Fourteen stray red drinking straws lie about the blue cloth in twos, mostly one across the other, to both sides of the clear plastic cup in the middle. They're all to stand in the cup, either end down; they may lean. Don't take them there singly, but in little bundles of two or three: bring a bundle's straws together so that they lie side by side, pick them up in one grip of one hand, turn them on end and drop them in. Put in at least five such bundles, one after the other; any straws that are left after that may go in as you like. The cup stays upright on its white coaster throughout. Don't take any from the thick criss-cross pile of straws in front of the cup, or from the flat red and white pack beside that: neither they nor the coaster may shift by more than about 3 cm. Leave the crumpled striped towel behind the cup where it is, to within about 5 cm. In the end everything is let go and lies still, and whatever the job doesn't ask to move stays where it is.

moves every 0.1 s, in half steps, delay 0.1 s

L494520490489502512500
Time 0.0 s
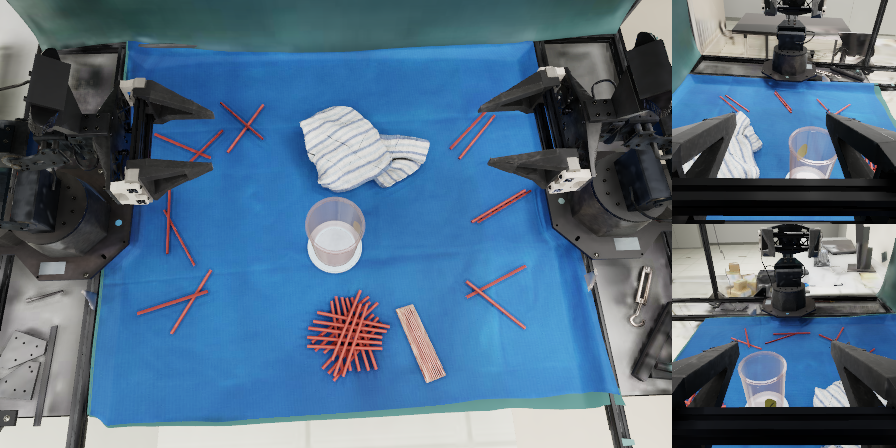C572 R546621320400503494494501600067 L462621319600505508508496400068

L491540480479506523500
L487550469474508531500
L486550467472508533500
L486546467472506533500
L488540467472504531500
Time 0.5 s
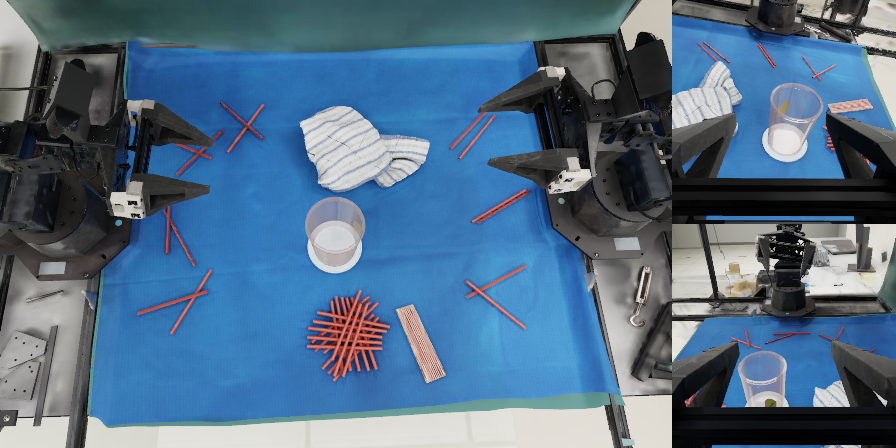C572 R546621320400503494494501600067 L459635313595531500507477403068

L488540467476504531500
L488540467478502533500
L488542465480502535500
L488542467482502535500
L488544467482500537500
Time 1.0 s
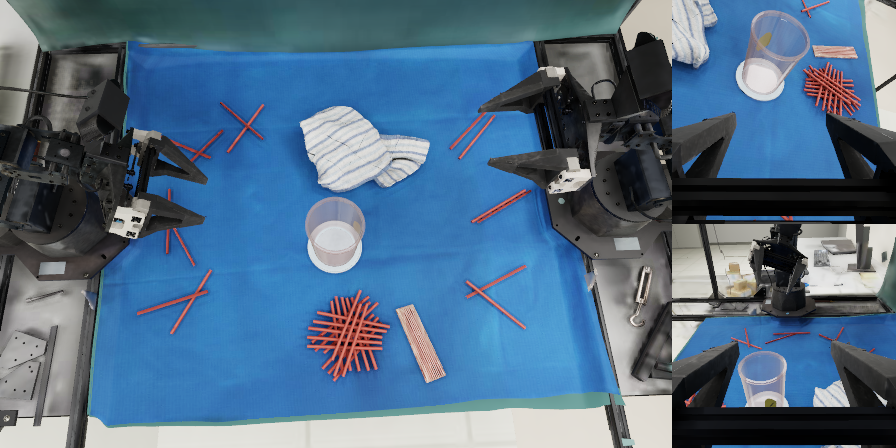C572 R546621320400503494494501600067 L454646306583555491515463408068

L488544467482498537500
L488546465484498537500
L488546465486498537500
L488546463488496539500
L488546463490494540500
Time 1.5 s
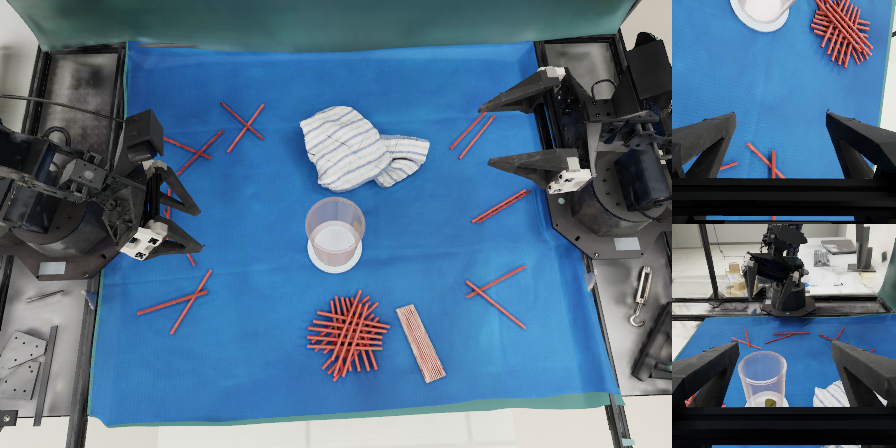C572 R546621320400503494494501600067 L451658299564575486529459413068

L488546463494494540500
L488548463494494540500
L486550465498492540500
L486550465500490538500
L486550463502490538500
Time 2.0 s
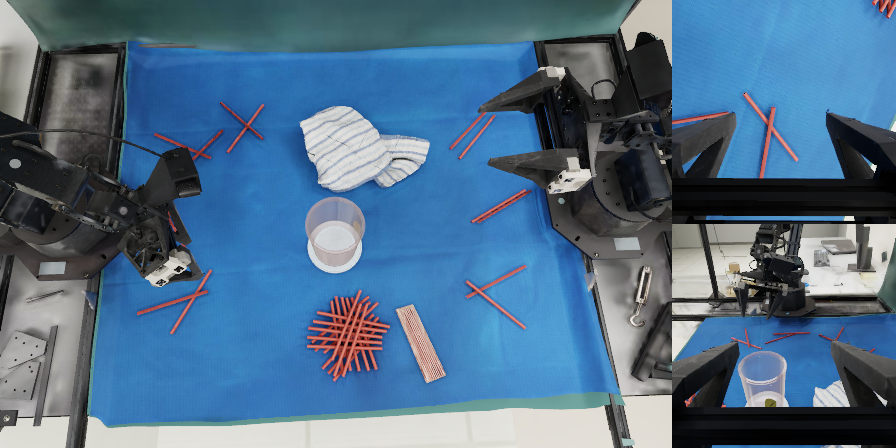C572 R546621320400503494494501600067 L446671292537592486547468418068

L488550463504490538500
L490546467508490534500
L489540471509492528500
L493530476507494522500
L499514484505496512500
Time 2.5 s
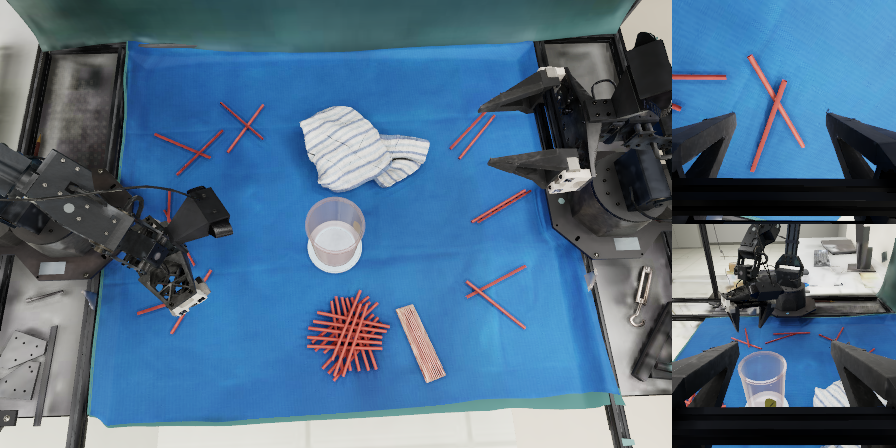C572 R546621320400503494494501600067 L442682286512599493559487420068

L499510486504494510500
L499510486506496508500
L501510488506496508500
L500508490504498506500
L502506490504496506500
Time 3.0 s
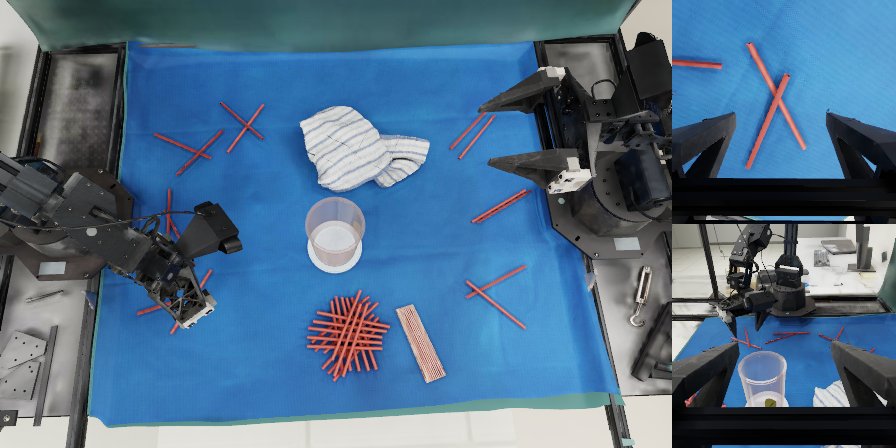C572 R546621320400503494494501600067 L441686283504600497562495422068

L500506490504496506500
L498506490504496506500
L500504490
L502498492
L504492494
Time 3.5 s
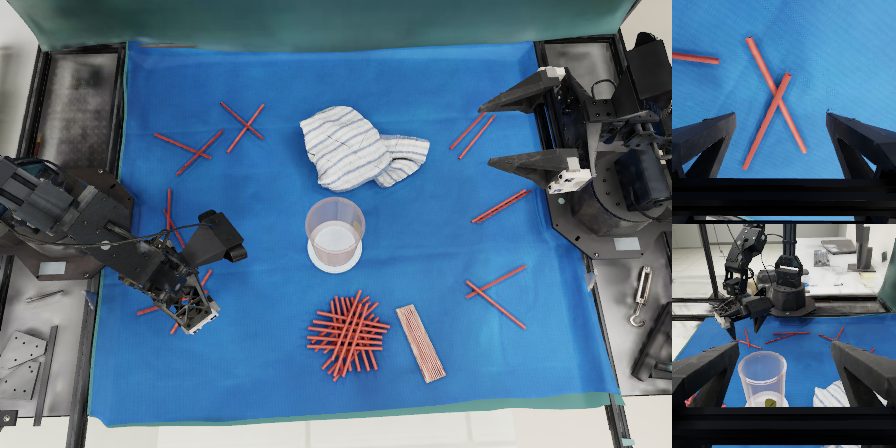C572 R546621320400503494494501600067 L440689282499600500564501423068

L504490496
L504490496
L504492496
L504492496
L504492498
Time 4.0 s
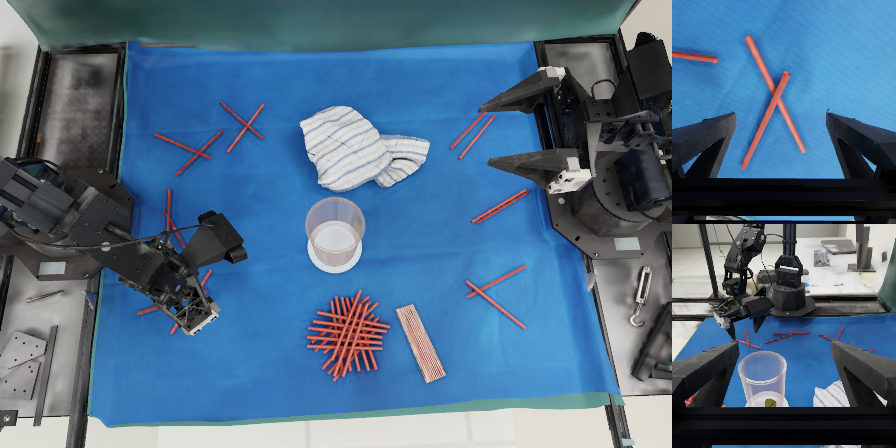C572 R546621320400503494494501600067 L440689282499600500565500424068

L502496500
hold
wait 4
L496504500500500502491
L492508498500500502491
L488512495502500502494
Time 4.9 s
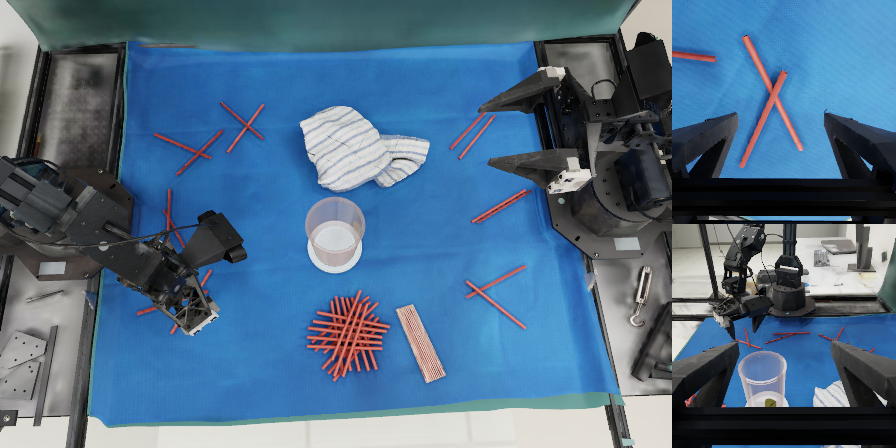C572 R546621320400503494494501600067 L441688281500600500565500424060

L484516495
L480520497
L478522501
L476522501
L476522501
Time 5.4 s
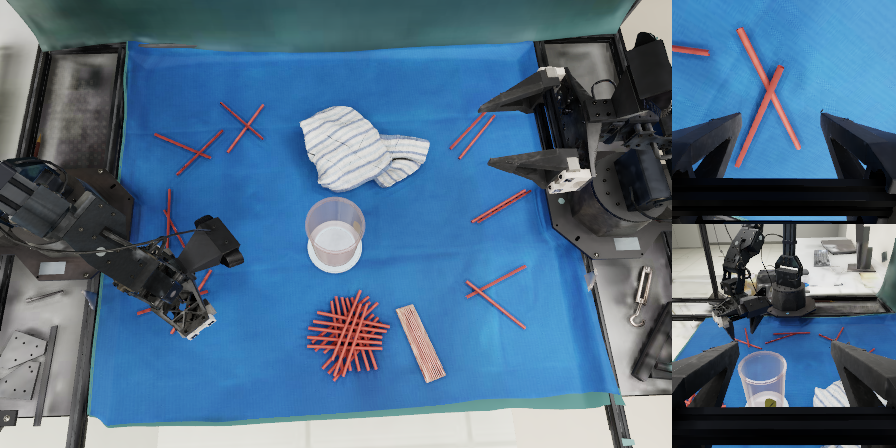C572 R546621320400503494494501600067 L439690280501600499565499424059

L476524501502502504500
L476522503502502504500
L482522503
L484526505504502506500
L486526505504502506500
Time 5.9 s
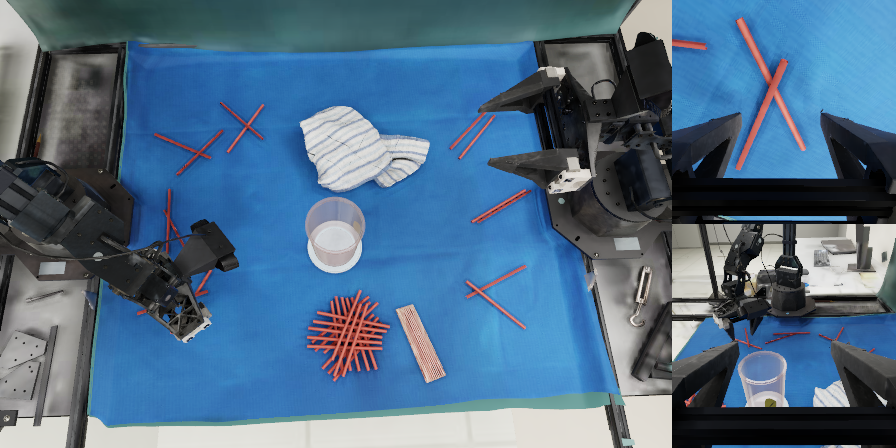C572 R546621320400503494494501600067 L438693279501600499564499423059

L486524505
L486522505
L486520505
L484518507
L486516507
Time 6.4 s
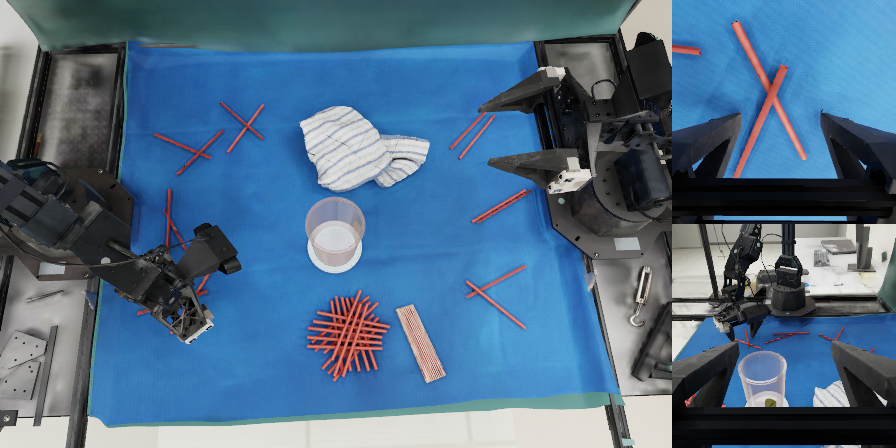C572 R546621320400503494494501600067 L438695279501600500564499423059

L486518507
L486518507
L486518507
L486518507
L486518507
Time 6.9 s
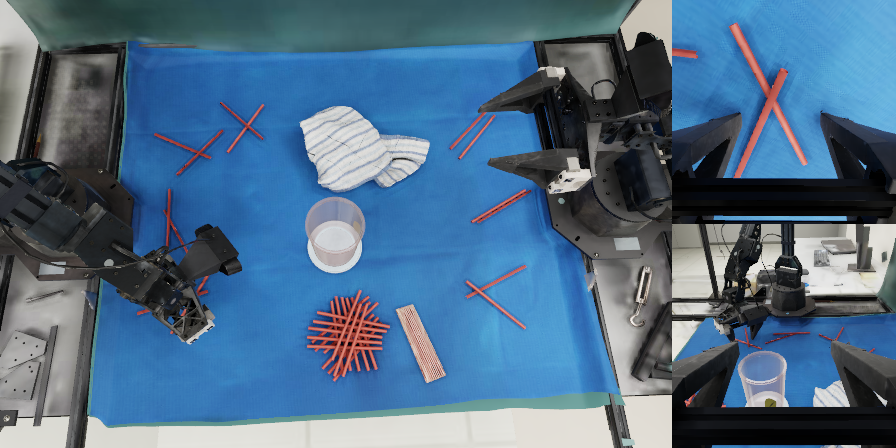C572 R546621320400503494494501600067 L438697279501600500564499423059

L484518507
L500500500500500500500
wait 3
L502498508500502502500
L505496514500504502500
L507494516500504502500
L507496518502504502500
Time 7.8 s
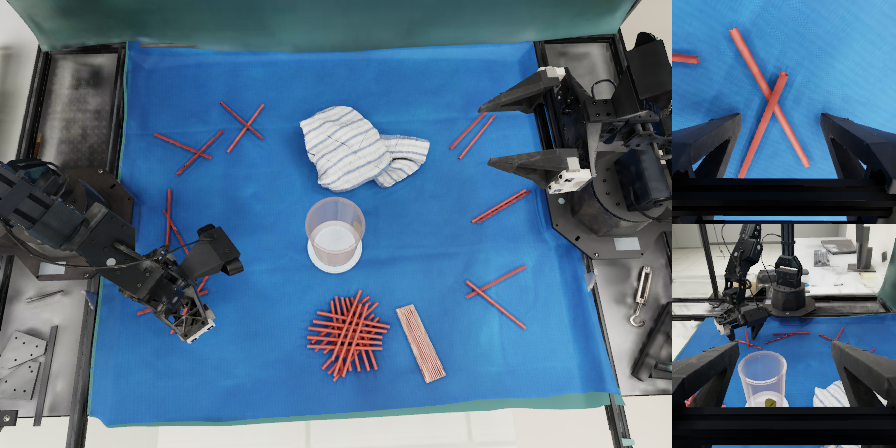C572 R546621320400503494494501600067 L438696280500600500562500422059

L509496518
L509494518500504500500
L507496516
L506496510
L500500506
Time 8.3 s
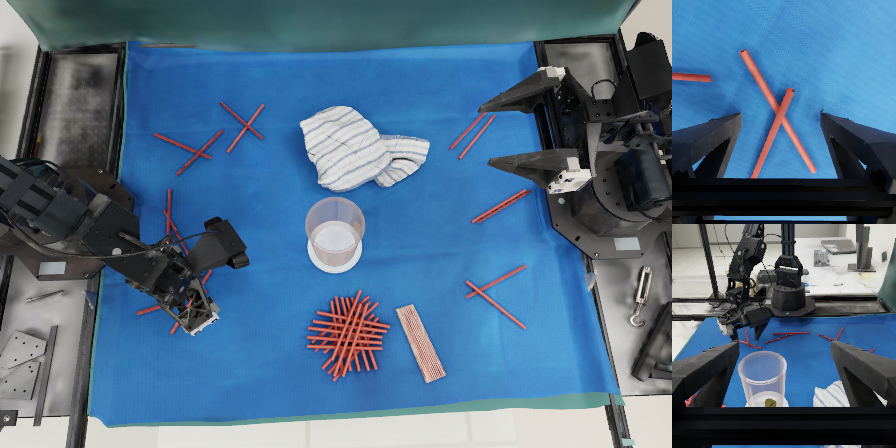C572 R546621320400503494494501600067 L440695283500600500560500420059

hold
hold
hold
hold
hold
L498500502500502502460
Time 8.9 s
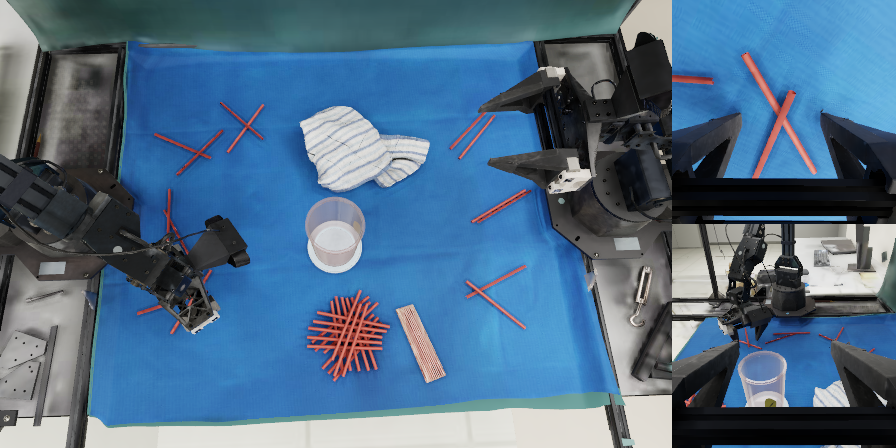C572 R546621320400503494494501600067 L440695283500600500560500420059

L498500502500502502460
L498500500502500500460
L500500500500500500474
L500502500500500500488
L500500498
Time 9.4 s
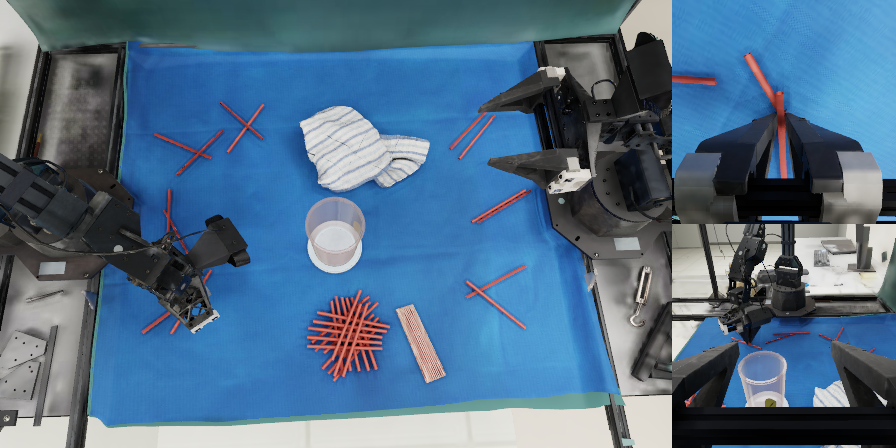C572 R546621320400503494494501600067 L440695284499600500560500420004

hold
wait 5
L500492502500498500498
L500482504500494500498
L500484510500478500498
L503490518500466500498
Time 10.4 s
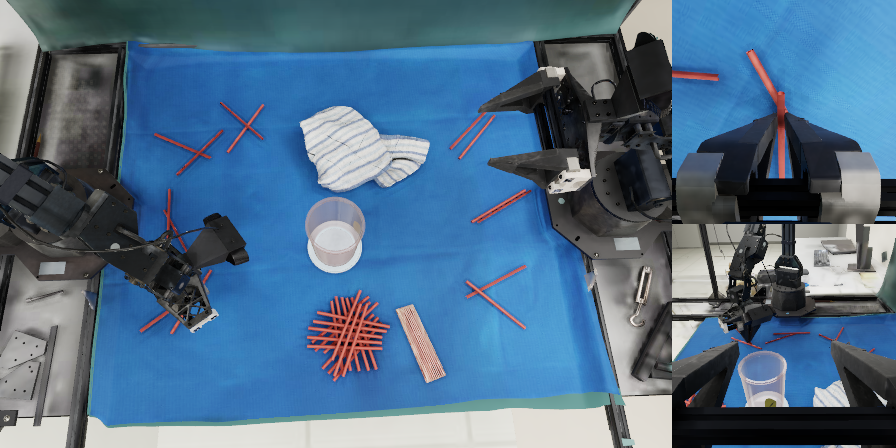C572 R546621320400503494494501600067 L440693284499600500563500423003

L503496524500458500498
L501500528500456502498
L499502528502454502498
L497502528502456502498
L497502520502472502498
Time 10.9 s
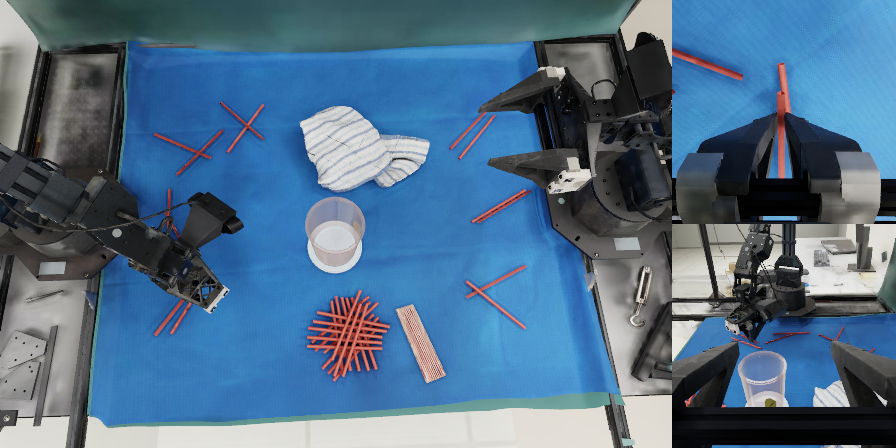C572 R546621320400503494494501600067 L441693288500600500586500449003

L497506512500488500498
L496512506
L496512504
L496514504
L496512506502498504540
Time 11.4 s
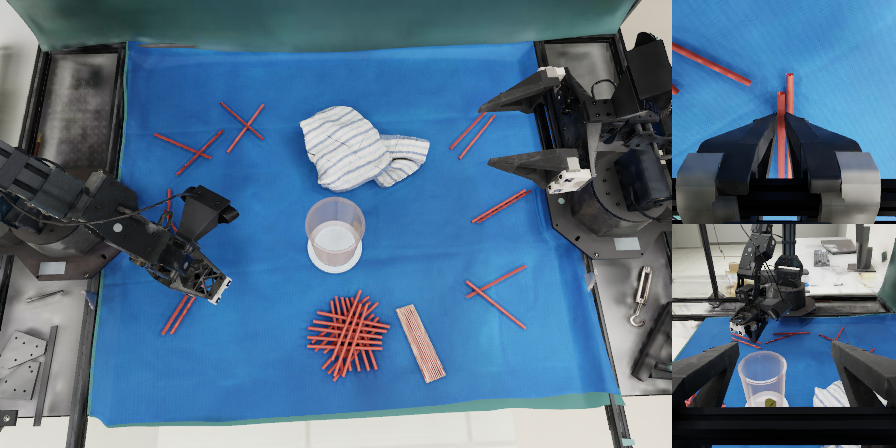C572 R546621320400503494494501600067 L441694289501600499588499453003

L494508506502500504540
L494506506502500504529
L494506506502498504510
L496506506
L496504504
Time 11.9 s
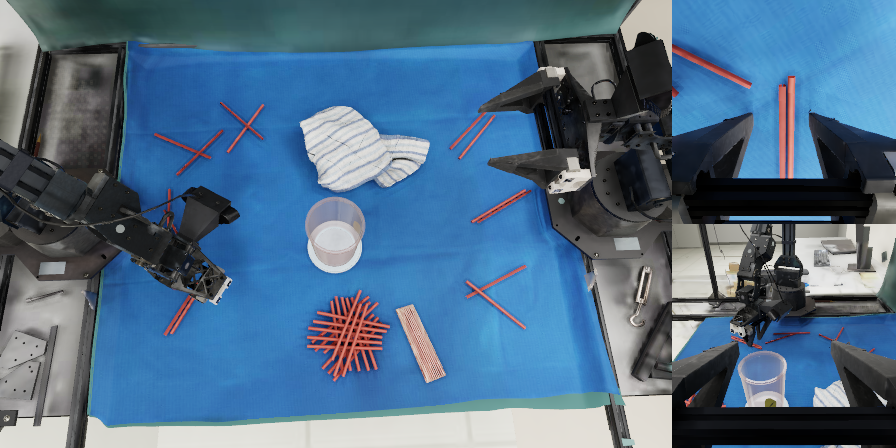C572 R546621320400503494494501600067 L441694290500600500588500453041

L496502502
hold
L500508500
L498514500
L500514500
L500508500
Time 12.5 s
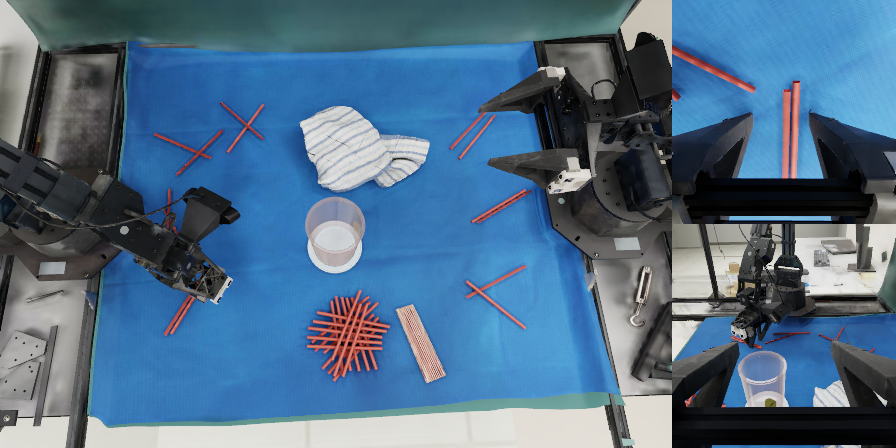C572 R546621320400503494494501600067 L440696290498600500588502453042

hold
hold
hold
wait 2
L500500500500500500460
L500500500500500500460
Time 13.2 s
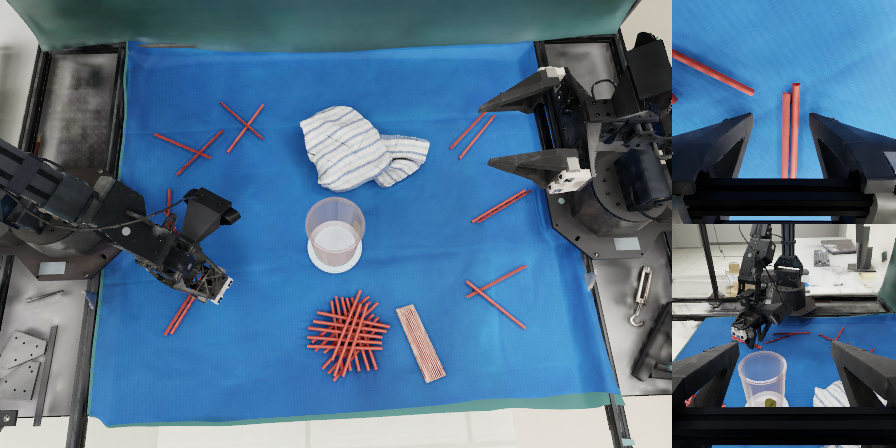C572 R546621320400503494494501600067 L440697290499600500589501454028

L500500500500502498473
L500500500500500500492
L500500500500502500493
L500500500500500500493
R508518502505500488500 L510472502498506494493
R514536503509500478500 L518444505495510486493
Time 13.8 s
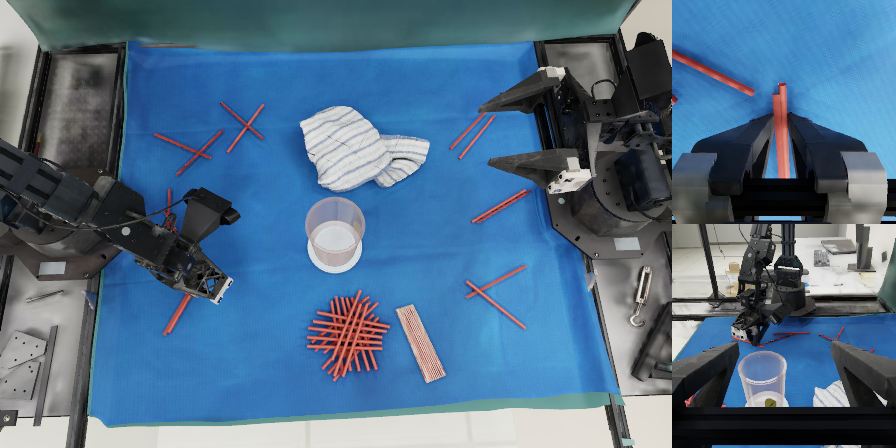C572 R546622320400505494494500600067 L440696290499600500588501453008

R512528503509500482500 L518448503495510486493
R514530505509502482500 L526444503495514482493
R518536505511500479500 L536436504493522474493
R514528505509500482500 L532446504495516478493
R516530505509500480500 L538442506495516476493
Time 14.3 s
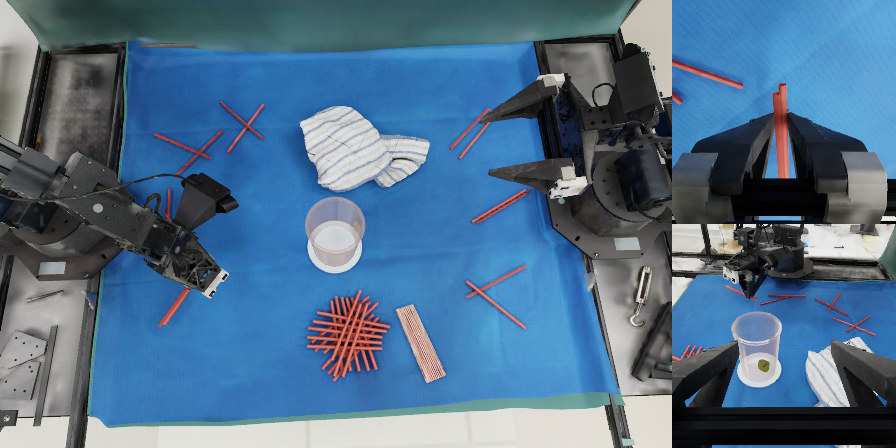C572 R549631320403522495493494600067 L445684291513599495582487444008

R518536507511500477500 L546434504497522470493
R514524505509500482500 L542442504497518474493
R514522505509500482500 L546440502497518472493
R518528505511498479500 L552432505500520468493
R514520503507498484500 L546442502499514474493
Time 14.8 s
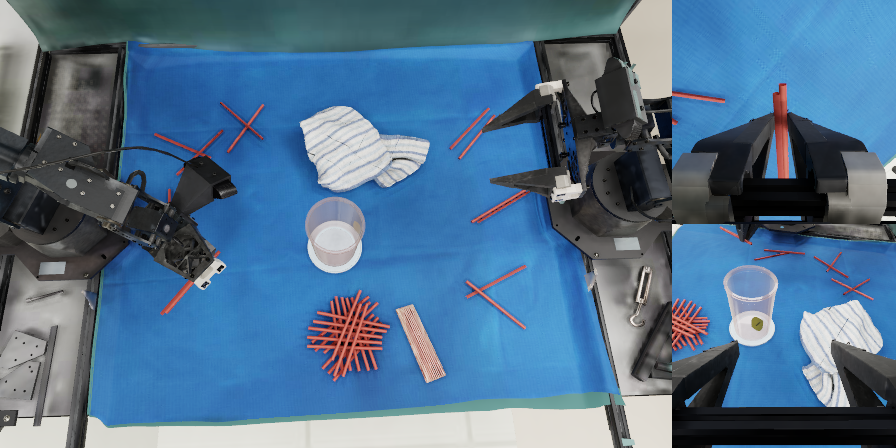C572 R553640322408540497491487599067 L452674293529595491569473433008

R514520503507498482500 L550440504501516470493
R516528503509498478500 L556432505504522466493
R512520503507498484500 L550442504503516472493
R512526503507498480500 L550438504505514470493
R514532503509496476500 L560430507508518464493
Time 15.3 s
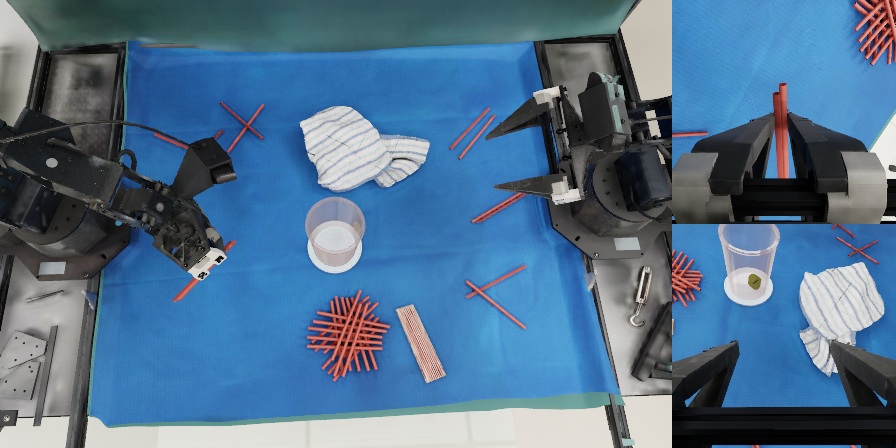C572 R557647323415553498487483598067 L459664295544589489555464425008

R510522500507496482500 L550440504505516470493
R512524503507496480500 L552440507507516470493
R516532503507496476500 L560432509510518464493
R512522503505498482500 L550442504507512470493
R512526503505496480500 L552440507509512470493
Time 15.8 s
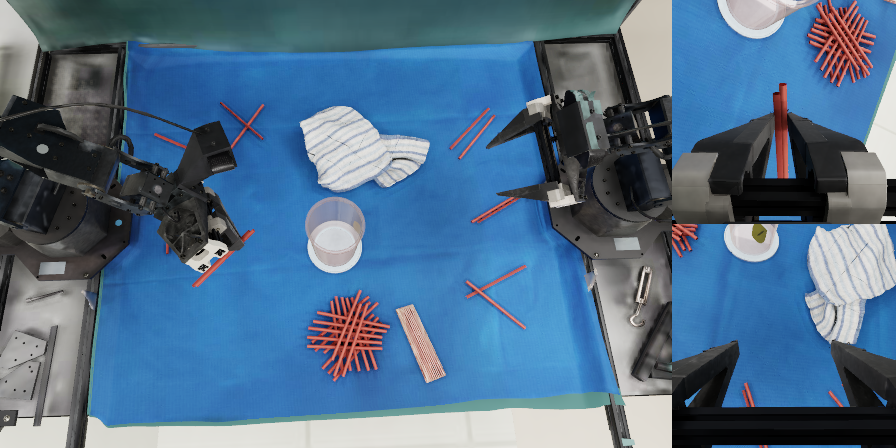C572 R561655323426568500481480596067 L468655297559579488537460416008

R514532505507494476500 L562432507514516465493
R520542505507494470500 L574422512518518459493
R522544505508496468500 L577424516520516457493
R522546505506494468500 L579426514522516457493
R522546503506492468500 L579430516524516459493
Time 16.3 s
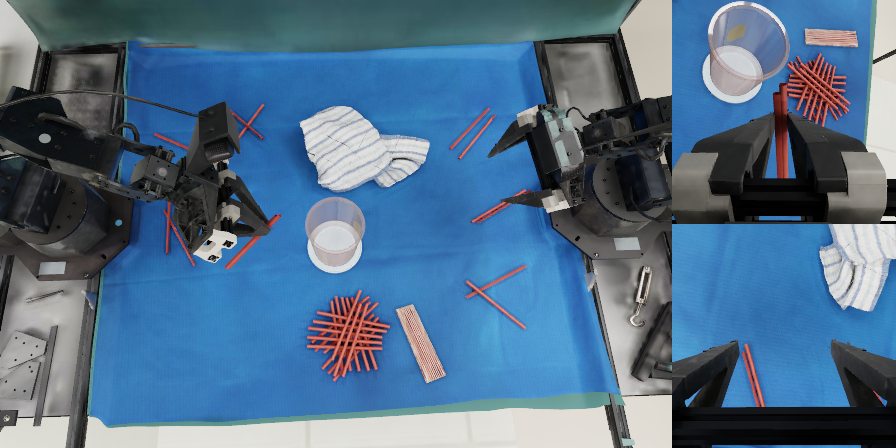C572 R566665324443582501471479593067 L481644300576564489516465408008

R520544505506494468500 L581432514526514459493
R520544505506494468500 L583434516526512459494
R520544505504492468500 L587444514528510457494
R522546505504492468500 L587452518528508457493
R522546505502492468500 L581468516526508461494
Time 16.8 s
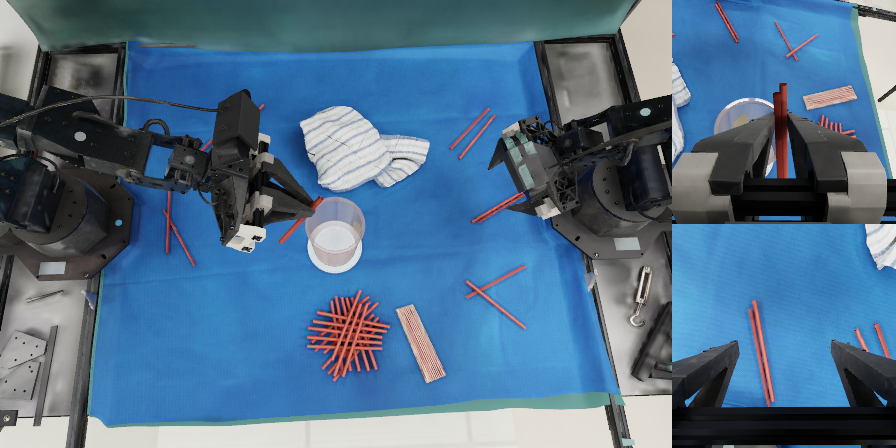C572 R571676325467594502461485591067 L497636303589544492500482402008

R522546505502492468500 L571480515526506465494
R520546505501492470500 L556494511522504467494
R520544503499492470500 L544502508517504471494
R512528503499494480500 L526502507511502481494
R508518502499498488500 L510510504507500488494
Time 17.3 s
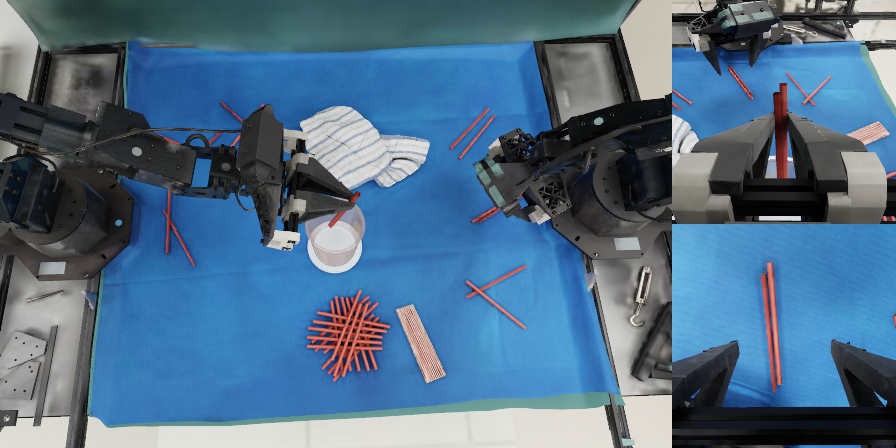C572 R577687326491600501452495587067 L507639306596527494494499400008

R506512500498498490500 L502512502502500492494
R504510500500498492500 L500514500
R502508502500498494500 L500510500
R502506500500498494500 L500506500
R502506500 L500506498
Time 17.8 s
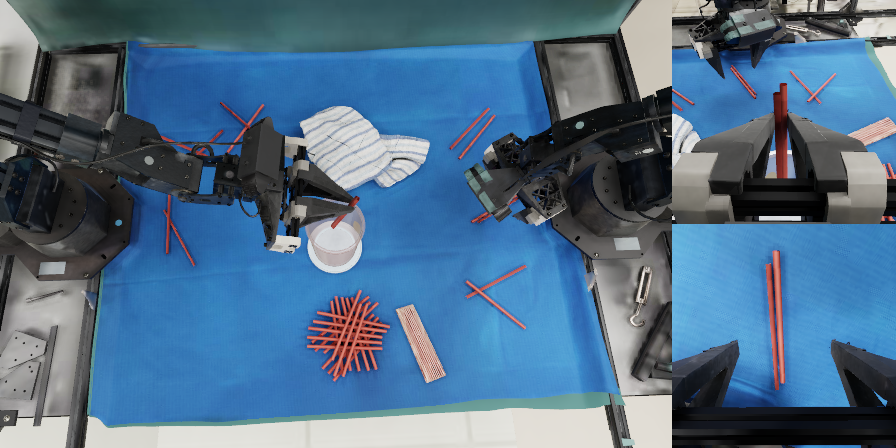C572 R578690327497600501451498587067 L506644306596526494494500400008

R502504500498498496500 L500502500
R502504500498498496500 L500504500
R502504500 L502500500
L504496500
L504490500
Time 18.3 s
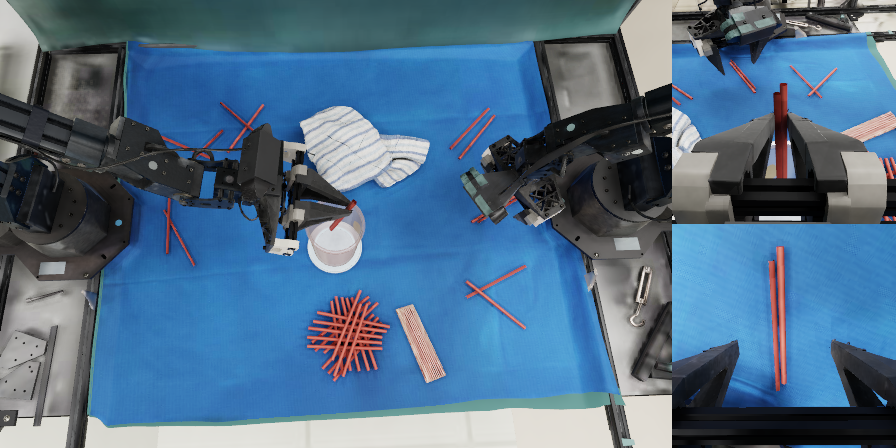C572 R579691327501600500449500586067 L506647306596526494494500400007

L504490500
R498496500 L504488500
R498496500 L504488500
R498496500 L504488500
L504490500
L502490500
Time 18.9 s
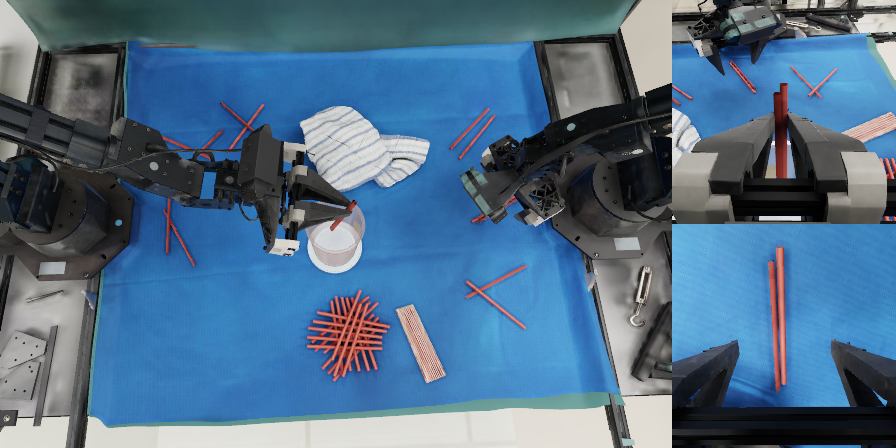C572 R578691327500600500450500586067 L506647306596526494494500400007

L502490500
L502494500
L502494500
L502494498
L502494500
L502494500
L502494500
L500496500
L500496500
L500496500
hold
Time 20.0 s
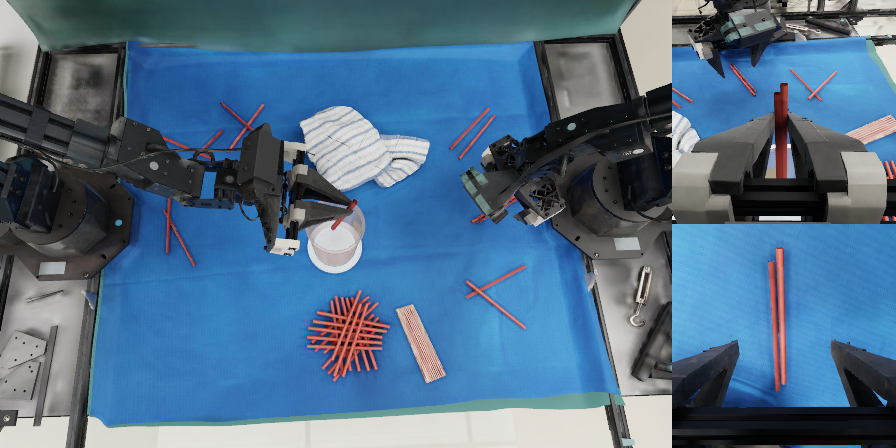C572 R578691327500600500449500586067 L506646306597525494494500400007

hold
hold
R500504496500500498469 L500498500500500500540
R502510492500500498469 L500500500502500500540
R503512488500500498482 L500500500502500500540
R504510490 L500502500500500502532
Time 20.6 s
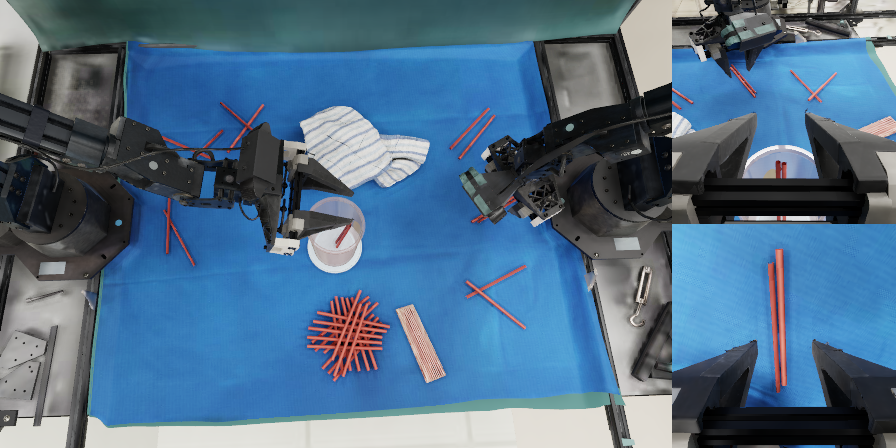C572 R578692326500600500450500587037 L506646306597525495495500400055

R506514492 L500500498500500502519
R506518496 L500500498500500500508
R508520496
R510520496
R512518497
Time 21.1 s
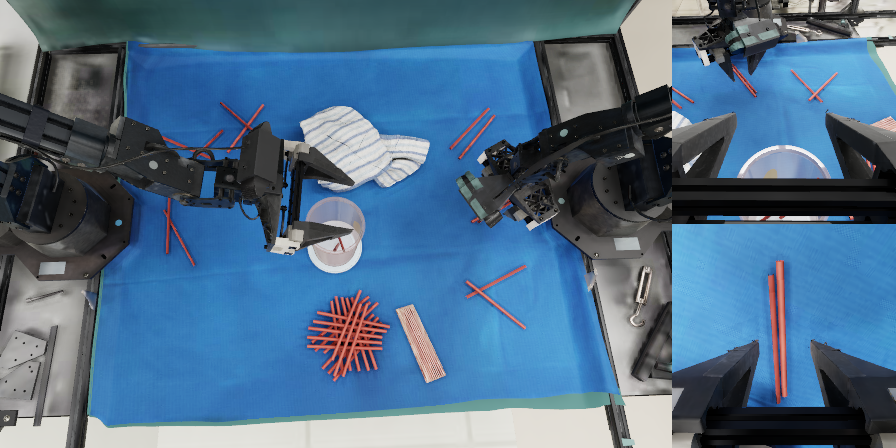C572 R577694326499600500450500587037 L506646306597525495495500400067

R512516497
R514514497
R514514497
R514514497
R514514497
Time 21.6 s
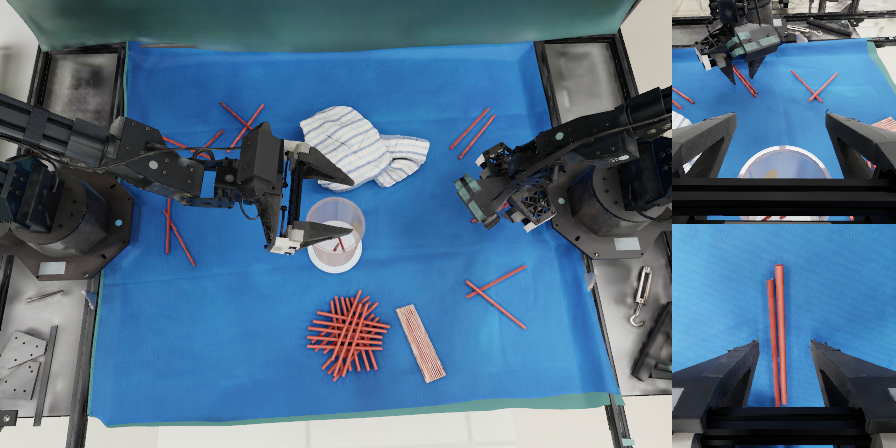C572 R577696326499600500450500587037 L506646306597525495495500400067

R514512497
R514514497
R514514497
R512514497
R514512497
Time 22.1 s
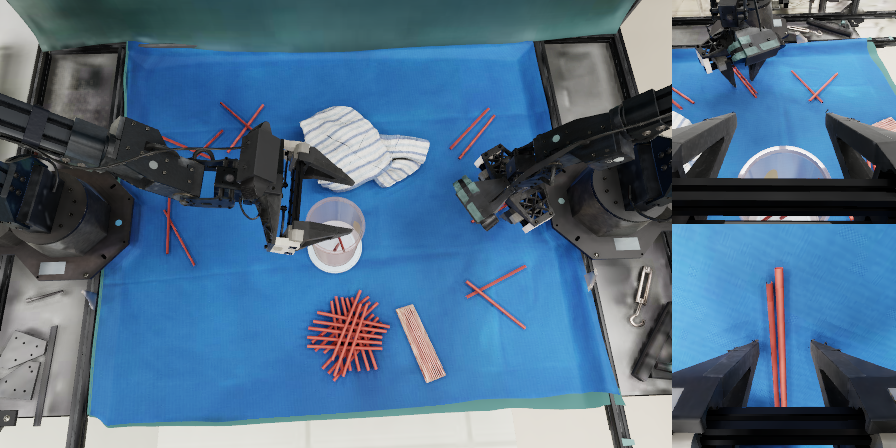C572 R577697326499600500450500587037 L506646306597525495495500400067

R500500500500500500500 L500500500
hold
R502500500
hold
R508500496
R514502497500498496500
R518502495
R518502495
R514502497
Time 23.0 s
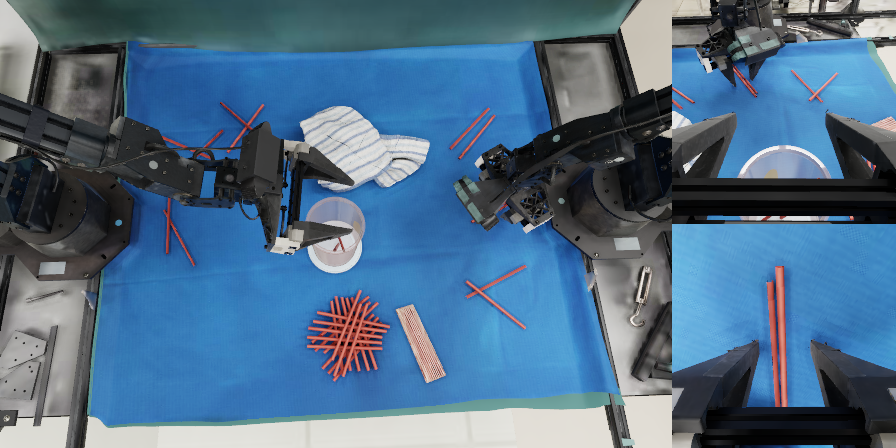C572 R577697325500600500450500586037 L506646306597525495495500400067

R514504497
R514504497
R514504497500500498484
R514504497500498496484
R508502496500498498470
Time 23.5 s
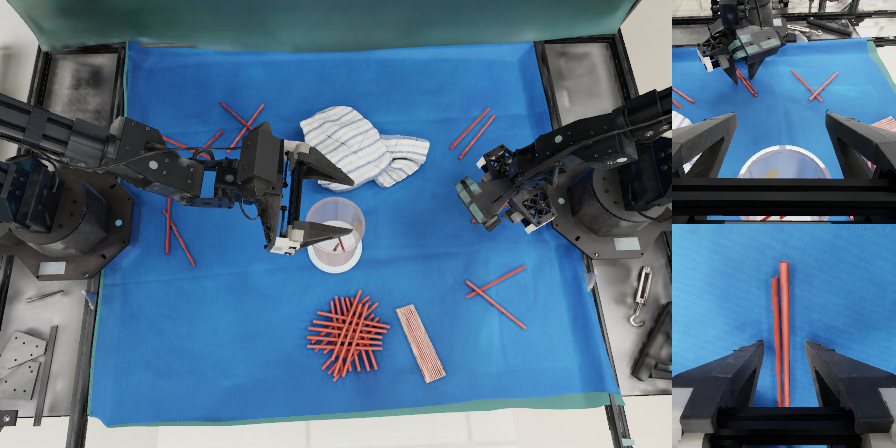C572 R578697325501600500449500586016 L506646306597525495495500400067

R504502498500500500477
R502502500500500500491
R504502500500500500492
R504502500500500498492
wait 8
R492472498500502508492 L482508503508502508500
R482442497501504516492 L462516502517504517500
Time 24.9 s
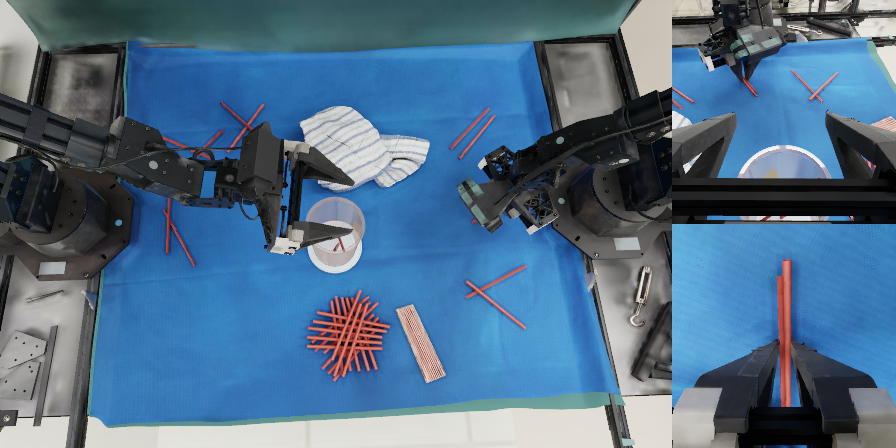C572 R579696325500600500450500586008 L506646306596526495494501400067

R480440497501504518492 L458516504519504517500
R464438492499504526492 L454520506519506519500
R448432491498508534492 L446526505521508521500
R448440491498506532492 L454524506517506519500
R442438489496506532492 L452524508517506519500
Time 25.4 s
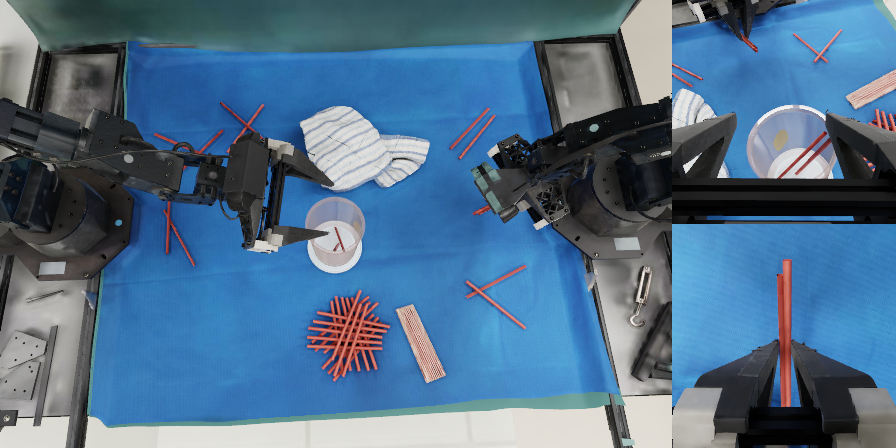C572 R573684324482598501455491589008 L496650307591541495487516402067

R434434489496506536492 L446530507519508523500
R440440489496506532492 L454526508517506519500
R435440487494506534492 L454528508517508521500
R427434486494508538492 L447530509519508523500
R437442487494506534492 L454528508515508521500
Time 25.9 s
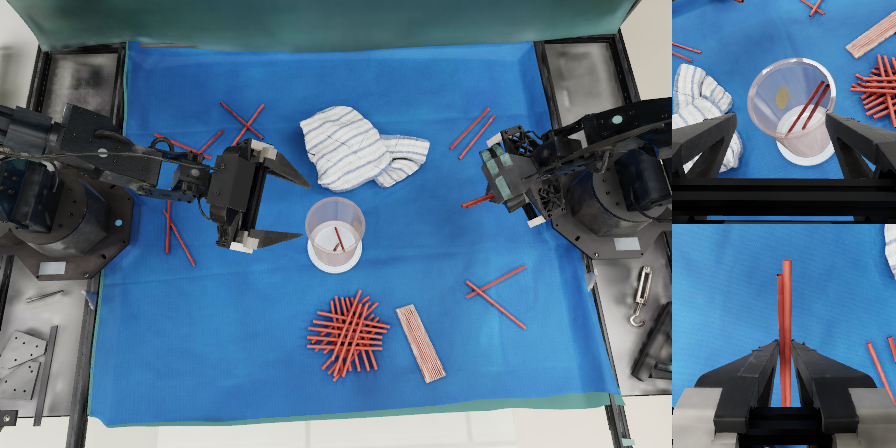C572 R563674322462592499463485592008 L486654307583555495477527406067

R433440485492504536492 L453530510517508521500
R427436484490506538492 L447534511519510523500
R433440487492506534492 L455530512515508521500
R431440487490506534492 L451532512515510521500
R423434484488506537492 L445536513517512525500
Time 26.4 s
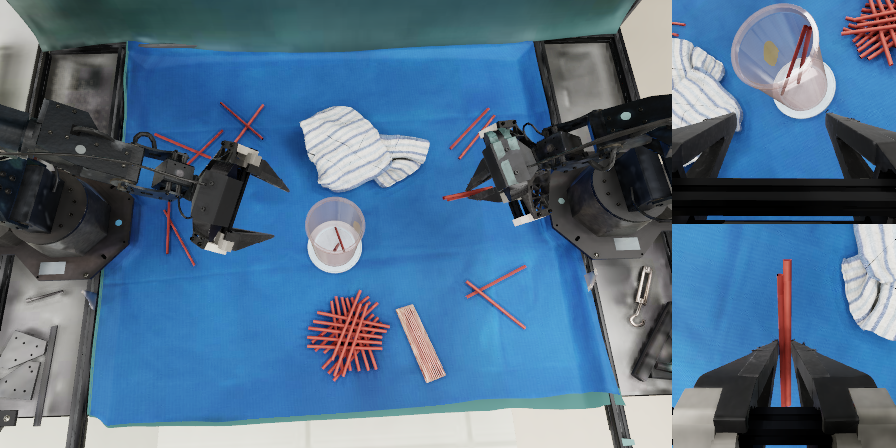C572 R553667319445584497469484594008 L478659308575565496465534413067

R433442487490506534492 L453532512511508521500
R431442487490506534492 L453532510511508523500
R423438482488506537492 L445536509515510525500
R433444485488504533492 L453534510513510523500
R431444485488504533492 L454534508513512523500
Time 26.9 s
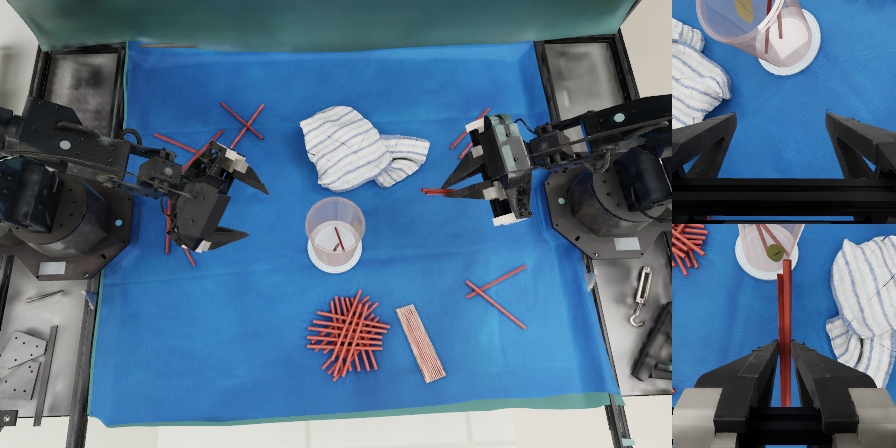C572 R541659316429570494478486596008 L469664309564577497452537420067

R421438484486506537492 L446540507513514527500
R433444485488504533492 L454534508511512523500
R429442483488502535492 L449536510509512522500
R421440480486502537492 L445540511511514527500
R433446487488504531492 L451536510509510522500
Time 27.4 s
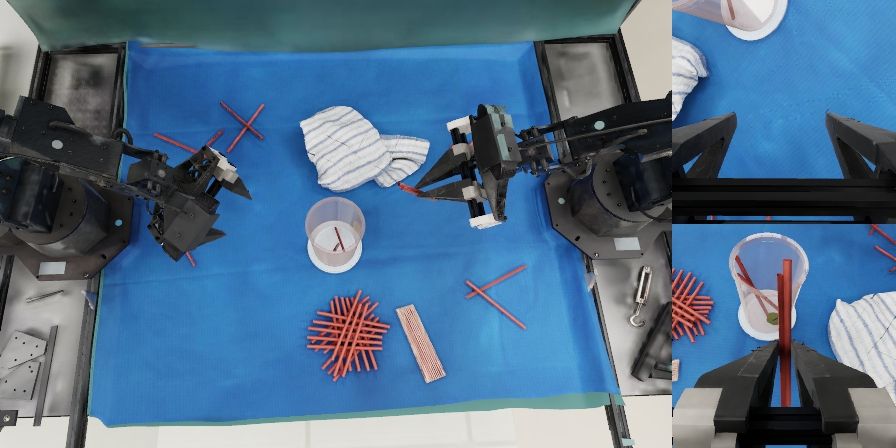C572 R528652313416553490483491598008 L460669310552586498437536431067

R431446487486506533492 L452536508509512524500
R421442482482506537492 L444540507509516526500
R433448485484504533492 L452536508507512524500
R431452485489502529492 L454536508505512522500
R421454482489500527492 L448540507507514526500
